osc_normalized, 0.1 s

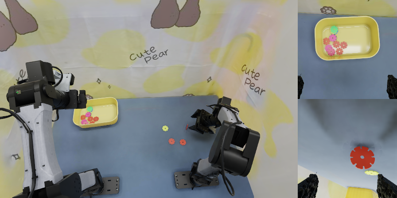R 266 -260 60, 33 47 -82, -91 38 -14, 66. L 275 273 312, 49 0 -87, 1 -100 1, 94. Camera -89 -5 841, 56 -4 -83, -7 -100 0

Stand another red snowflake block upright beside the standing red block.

[-0.010, 0.004, 0.002, -0.037, -0.062, 0.091, -0.40, 0.000, 0.000, 0.000, 0.000, 0.000, 0.000, -1.00]
